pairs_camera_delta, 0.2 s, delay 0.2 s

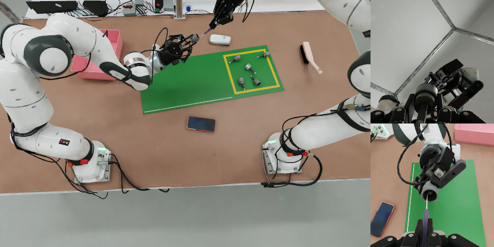R 117 -416 760, -52 45 73, -22 -89 39, 10. L 33 -377 811, 83 -34 -44, -50 -79 -35, 32. Camera 1018, 1 -31 -95

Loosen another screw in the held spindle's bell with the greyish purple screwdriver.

R: position x=+4 y=+6 z=-2 rotation rx=+10.1 ry=-2.9 rz=-5.2 grip=-9 | L: position x=+9 y=+3 z=+2 rotation rx=-14.1 ry=+5.1 rz=+9.7 grip=-32
